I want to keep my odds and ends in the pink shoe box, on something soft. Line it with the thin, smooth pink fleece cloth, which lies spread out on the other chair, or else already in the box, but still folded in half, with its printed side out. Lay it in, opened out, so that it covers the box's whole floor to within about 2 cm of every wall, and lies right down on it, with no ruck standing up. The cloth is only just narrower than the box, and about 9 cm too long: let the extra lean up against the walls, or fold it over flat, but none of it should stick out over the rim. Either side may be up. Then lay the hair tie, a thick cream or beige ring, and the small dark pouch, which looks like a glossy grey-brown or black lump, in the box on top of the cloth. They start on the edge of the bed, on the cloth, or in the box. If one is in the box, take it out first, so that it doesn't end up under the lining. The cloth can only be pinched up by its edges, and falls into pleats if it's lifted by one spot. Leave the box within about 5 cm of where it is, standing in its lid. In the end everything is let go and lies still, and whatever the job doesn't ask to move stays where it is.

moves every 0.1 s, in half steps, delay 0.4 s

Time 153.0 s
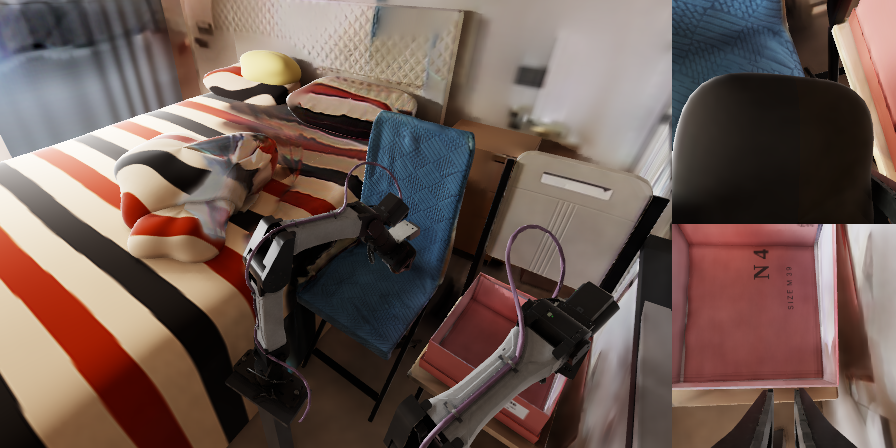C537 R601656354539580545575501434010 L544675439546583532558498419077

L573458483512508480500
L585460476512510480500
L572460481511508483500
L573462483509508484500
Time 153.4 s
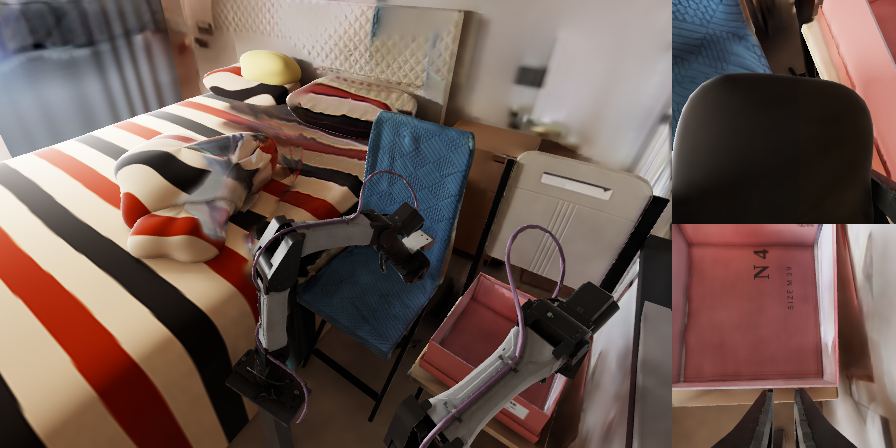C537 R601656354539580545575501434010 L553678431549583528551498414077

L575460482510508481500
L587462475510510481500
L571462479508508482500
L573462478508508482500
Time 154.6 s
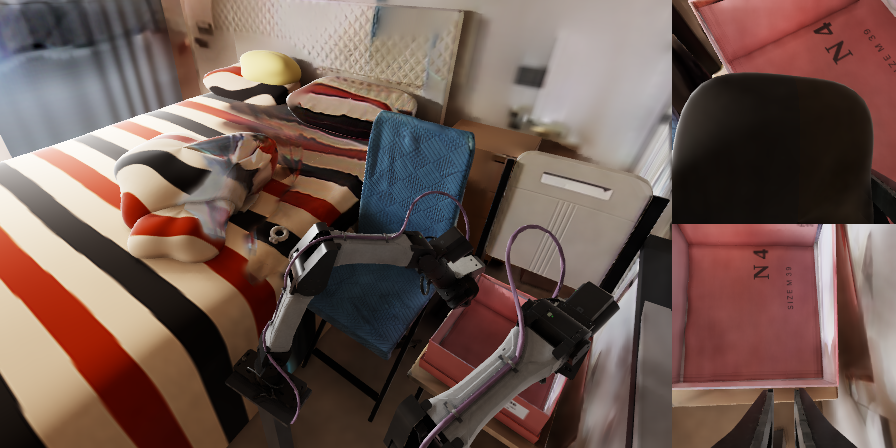C537 R601656354539580545575501434010 L582683413558579519533499406077

L574468474506510483500
L589466470505512481500
L572468475504510483500
L567482474505510485500
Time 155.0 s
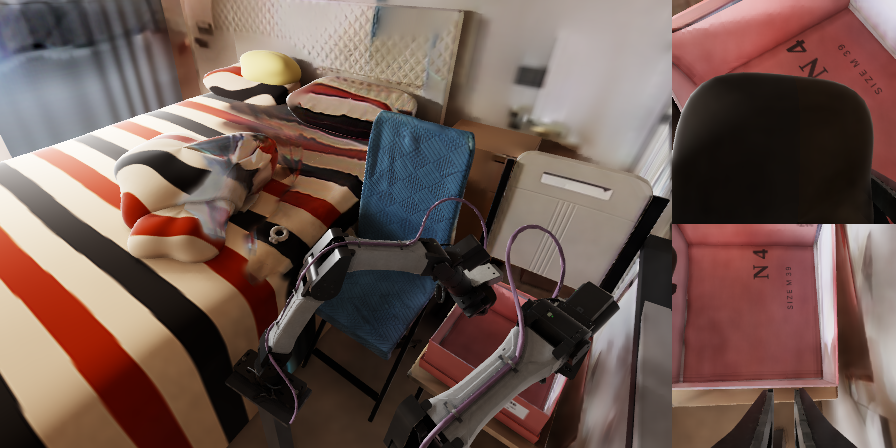C537 R601656354539580545575500434010 L592684408561578517528499404077

L565492475504510488500
L577500472504512488500
L560494479505512490500
L548510486503510492500
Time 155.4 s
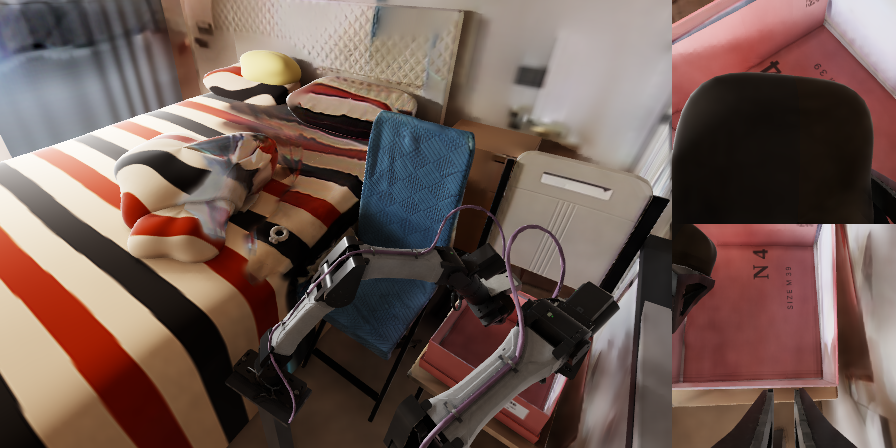C537 R601656354539580545575500434010 L602686402564576514523499403077

L540520493504508494500
L548532497504506494500
L542518497503506492500
L538522498503506492500
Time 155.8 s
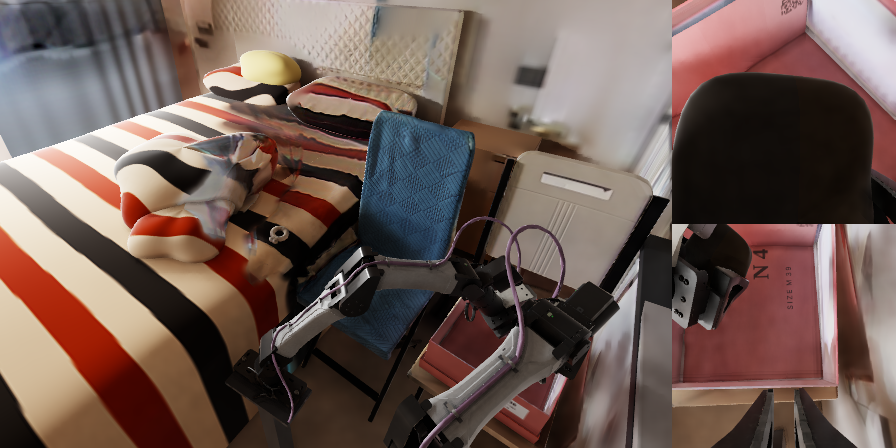C537 R601656354539580545575500434010 L611691398565575512519499402077

L537522501503504490500
L543528505503504490500
L540514504502504489500
L536516505502504489500
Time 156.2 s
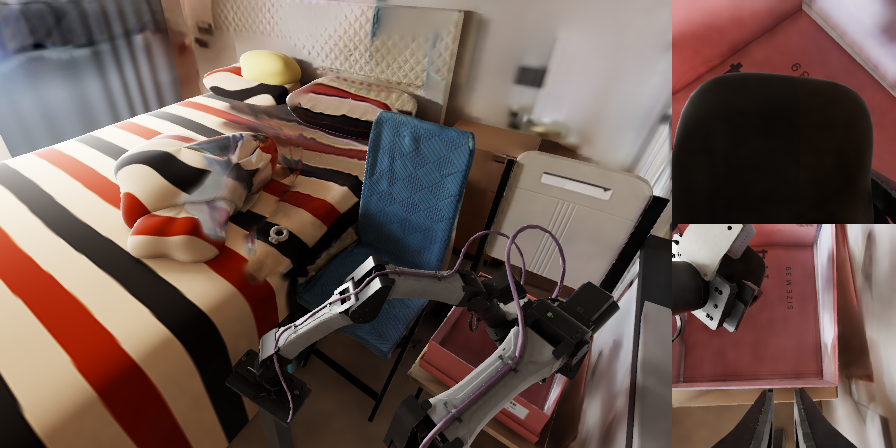C537 R601656354539580545575501434010 L614703397561578510517499401077

L534508504504504488500
L538502505503504486500
L536498505503504486500
L534494504503504486500
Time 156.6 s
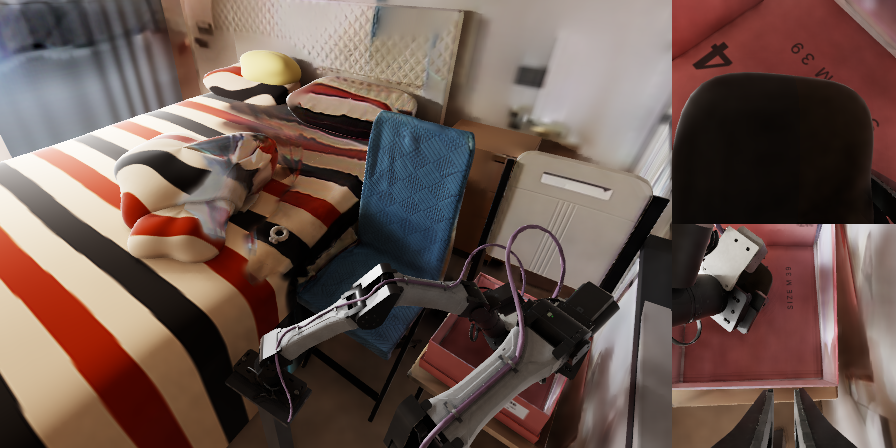C537 R601656354539580545575501434010 L616714397559581510517500401077

L532486505503504486500
L534480504503504486500
L532482505503504486500
L530488506504504488500
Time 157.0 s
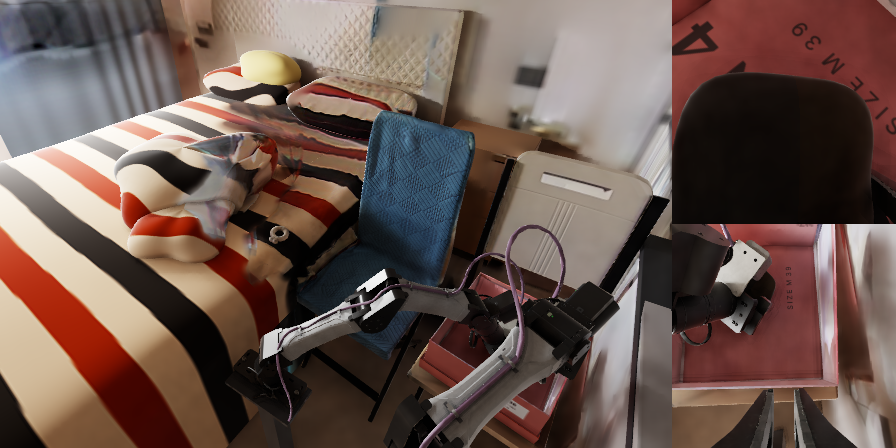C537 R601656354539580545575501434010 L617721397558581509517500401077

L526494505502504489500
L523498504503504490500
L521502505503502492500
L517502504502502495500
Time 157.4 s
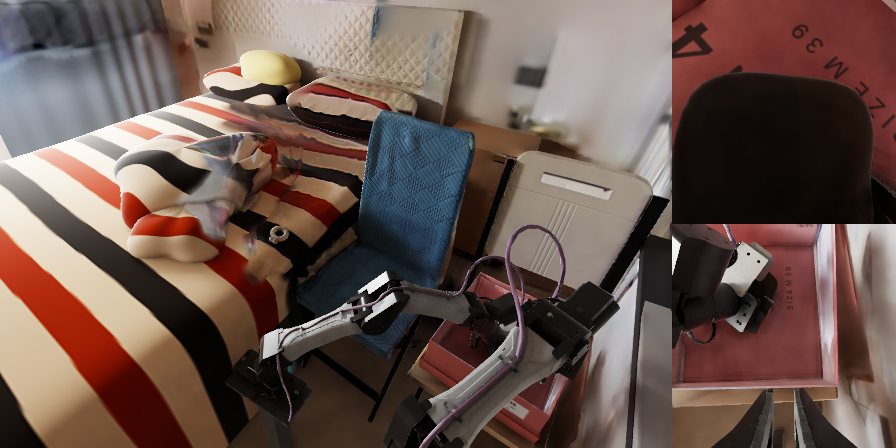C537 R601656354539580545575500434010 L619723397559580510517499401077

L515502505502502495500
L512502504
L510502503
L510502505
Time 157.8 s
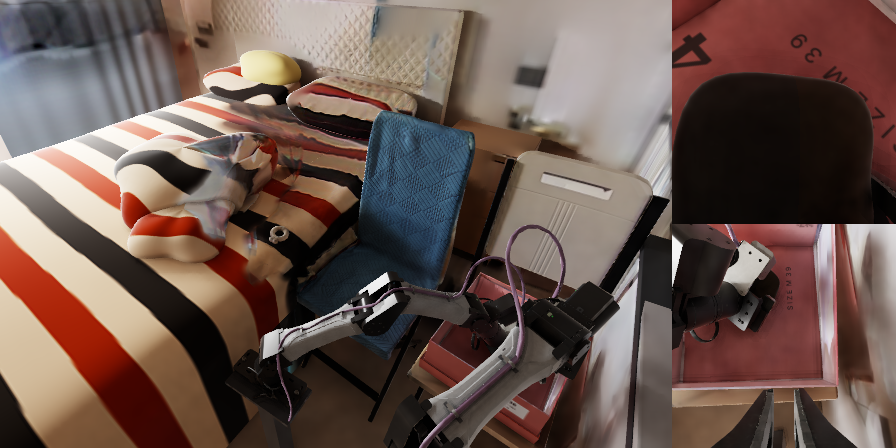C537 R601656354539580545575500434010 L620723397561579510517499401077

L510502505
L510502503
L505502502
hold
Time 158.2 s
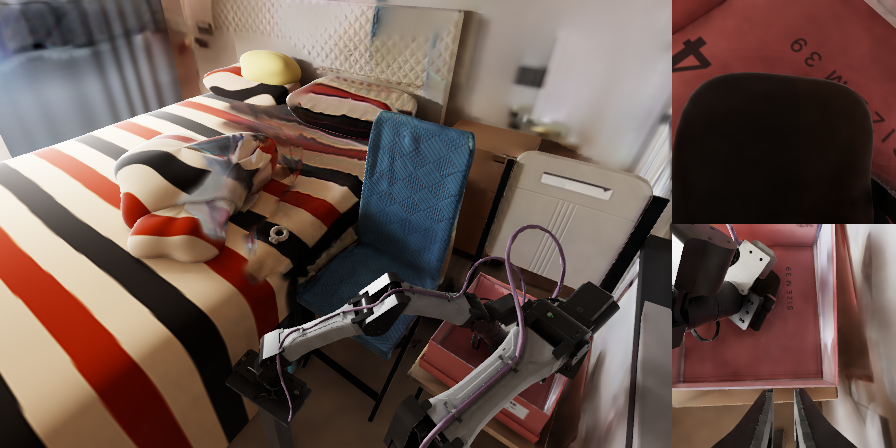C537 R601656354539580545575500434010 L621723397561578510517499401077

hold
hold
hold
hold
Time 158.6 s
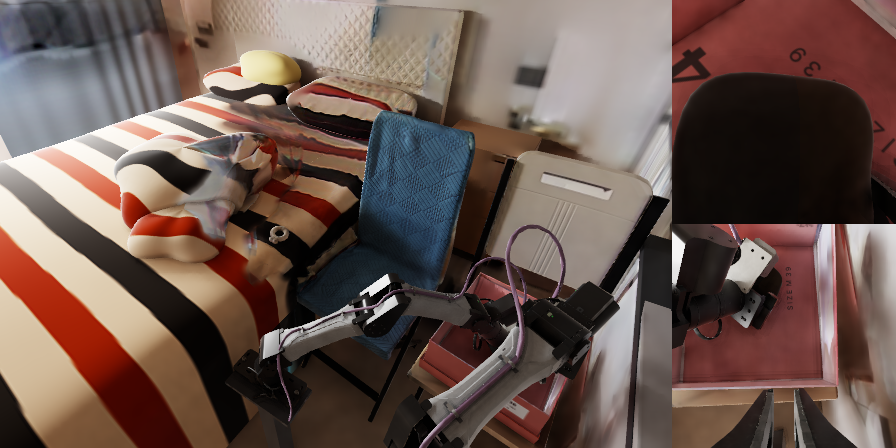C537 R601656354539580545575500434010 L622723398563577510516500401077

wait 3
L498502501500500500514
L498502501500500500513
L498502501501500502509
hold
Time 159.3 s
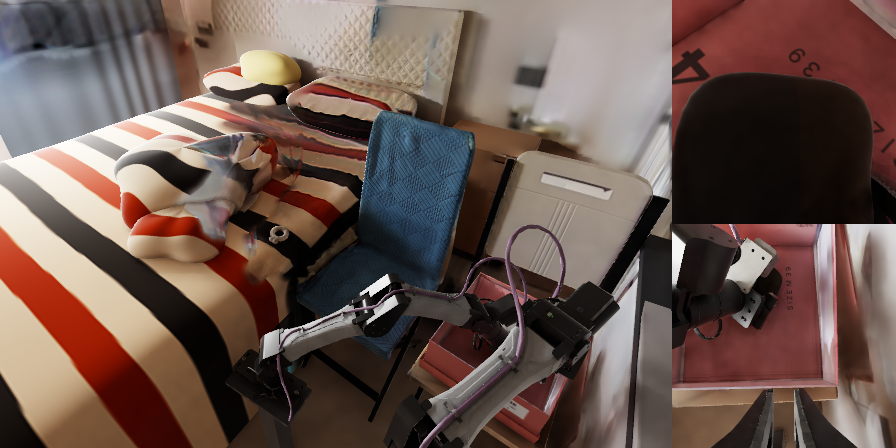C537 R601656354539580545575500434010 L622723398563577510515500401077

hold
L498496501
L483452496
L471408492
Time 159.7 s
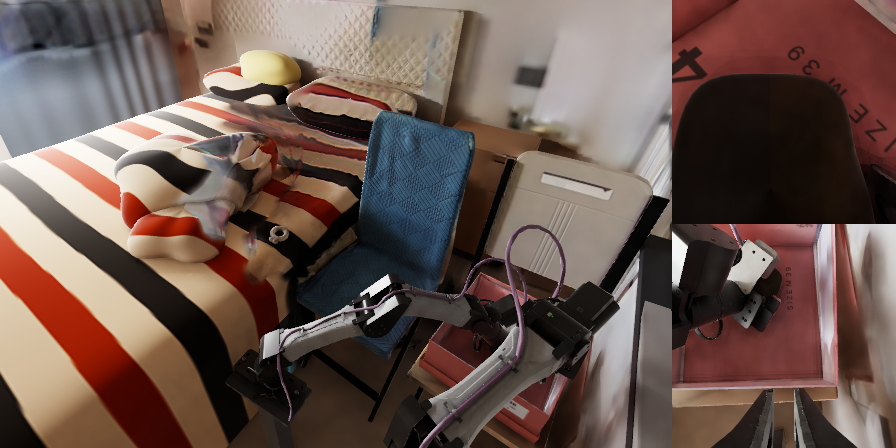C537 R601656354539580545575500434010 L622723397563577509515500401089

L458366491
L453326490499496496500
L472336494499496487500
L470332494501494485500
L464340495500490489500
L439348504500486494500
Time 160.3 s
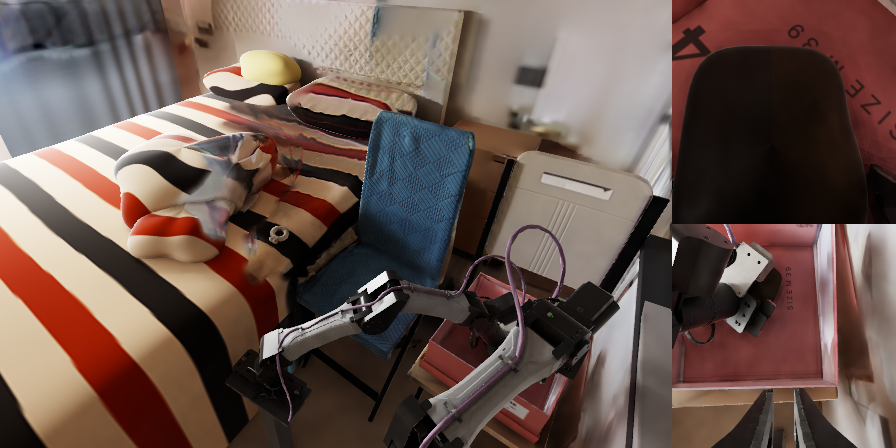C537 R601656354539580545575500434010 L617719397559581509515500401089

L421340511500482494500
L437364509501484491500
L435386521499484492500
L430418529499482496500
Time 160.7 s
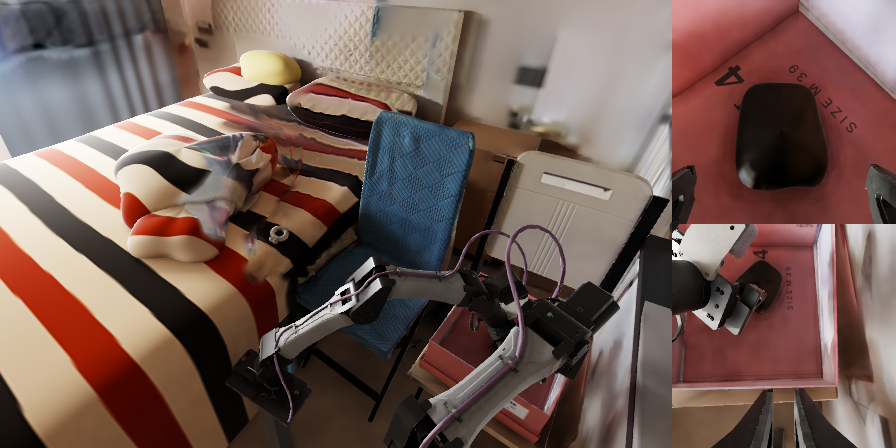C537 R601656354539580545575500434010 L614701397562578510516500401089

L413442536496480501500
L432442535497482499500
L432434541500480494500
L429432543499480492500
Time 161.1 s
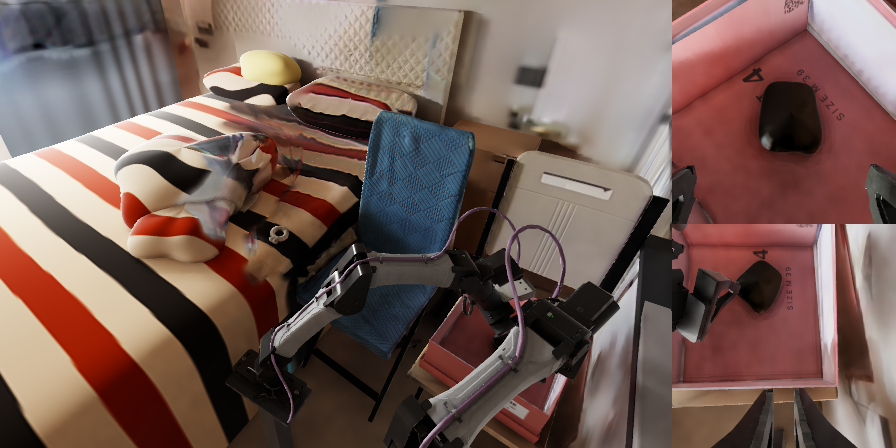C537 R601656354539580545575500434010 L605684397562578514522500402089

L413440546498478494500
L436438540499482492500
L437438542501482491500
L430446540500482494500
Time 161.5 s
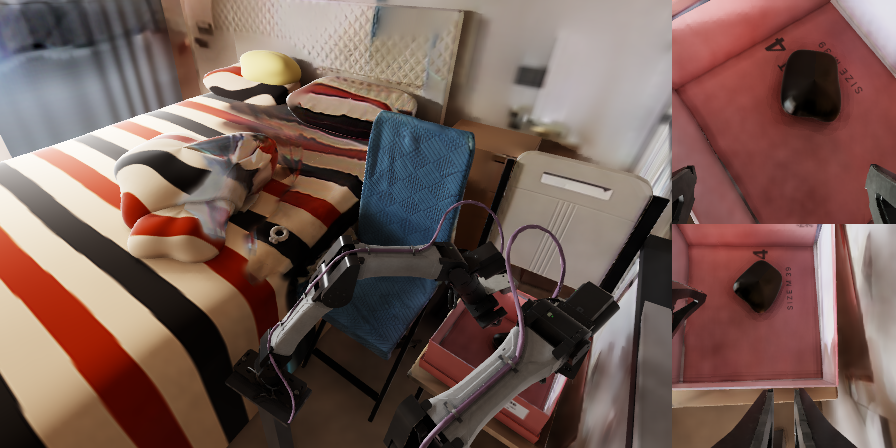C537 R601656354539580545575500434010 L594684401556581516528500404089

L414454544499480496500
L433450537500482494500
L431448537500482494500
L426450535500482496500
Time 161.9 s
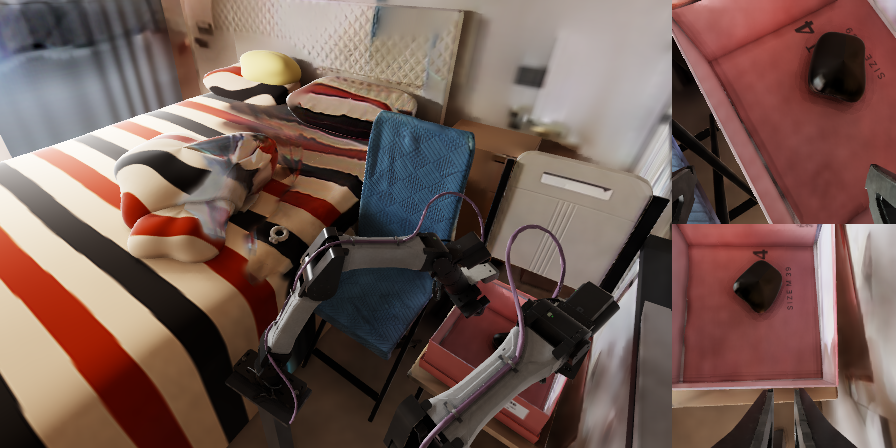C537 R601656354539580545575500434010 L584681407553582519535499406089

L409458542499480498500
L427458534499482496500
L427456534500482496500
L425460533499484498500
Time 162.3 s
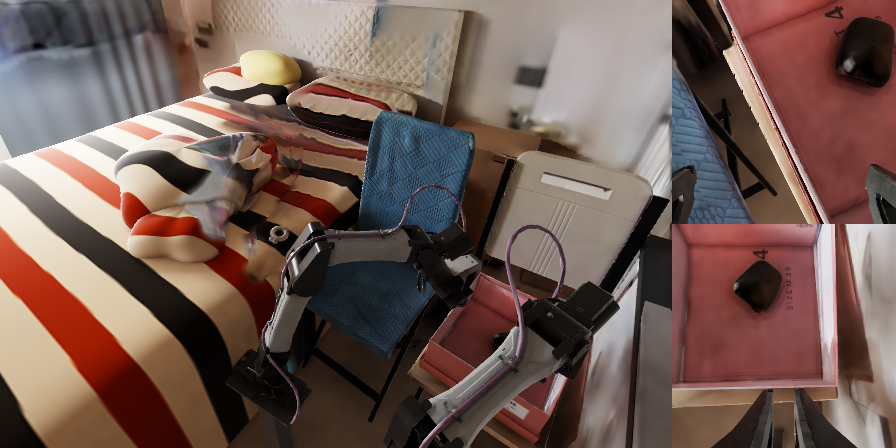C537 R601656354539580545575500434010 L574679413550583522542499409089

L407464538498482501500
L425464529499484498500
L426464526499486496500
L424466525499486496500
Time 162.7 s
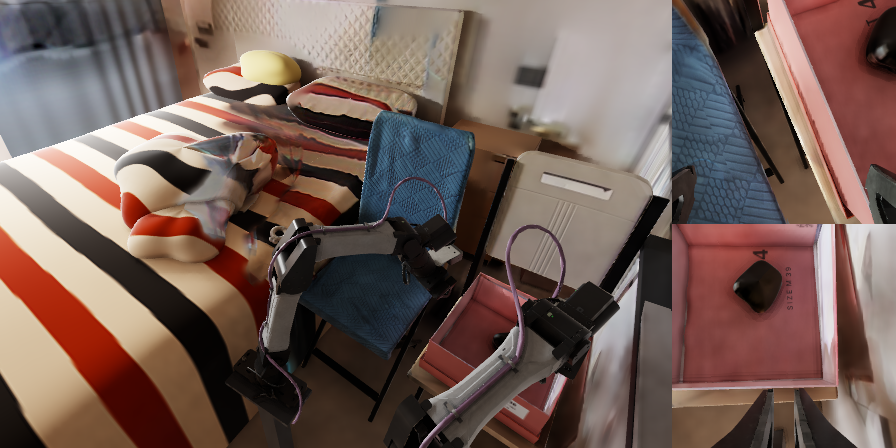C537 R601656354539580545575500434010 L564677419547585525549499413089

L408470533497484499500
L426468526499488498500
L429468521499490498500
L426472520499490498500
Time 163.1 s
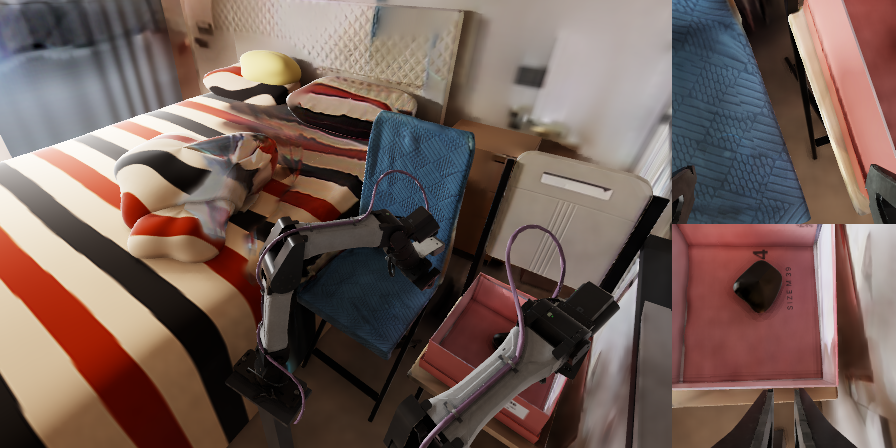C537 R601656354539580545575500434010 L554676425543586528556499417089

L410474528498486501500
L426472520500490500500
L428470519500490500500
L425476518498492501500
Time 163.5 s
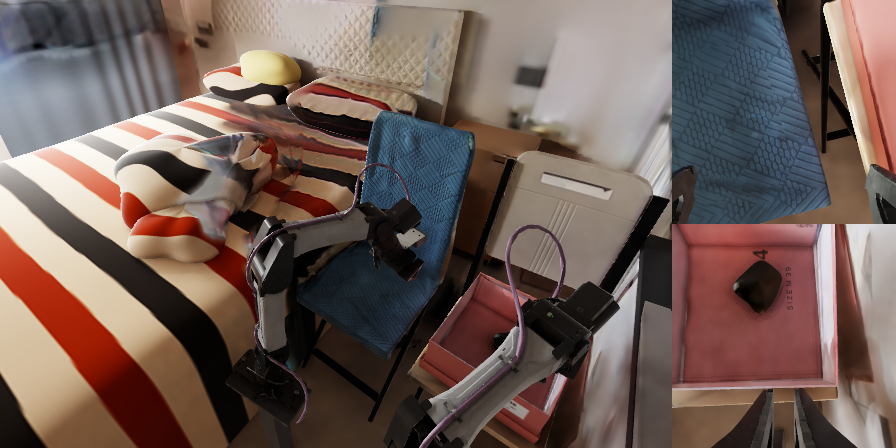C537 R601656354539580545575500434010 L543675431539587530562499422089

L409478526496488501500
L427478517497492499500
L430476512499492498500
L428478513499492498500
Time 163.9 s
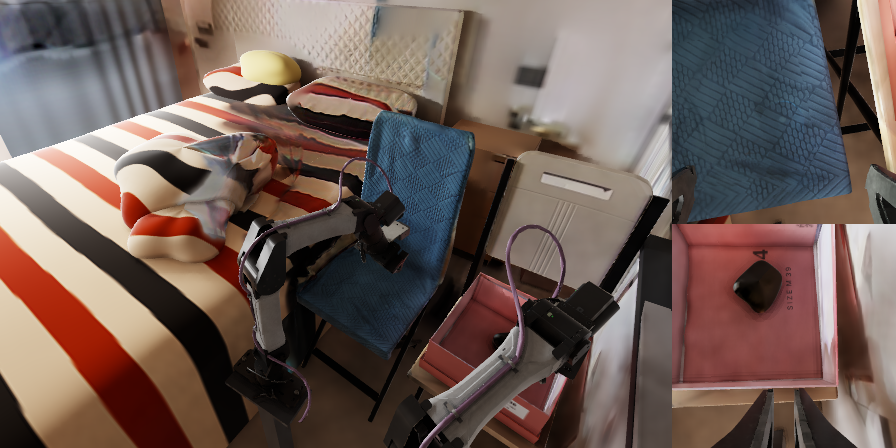C537 R601656354539580545575500434010 L533673436535588531568500427089

L412478521498488501500
L430478514500492500500
L433478511497494499500
L432478511497494499500
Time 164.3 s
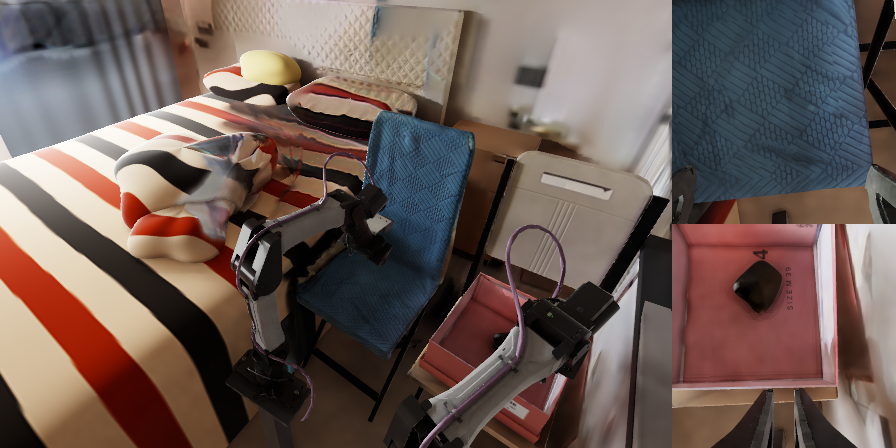C537 R601656354539580545575500434010 L522673442530590532573499432089

L414474522499490498500
L435472514501492497500
L440468512503494497500
L439466515503494497500
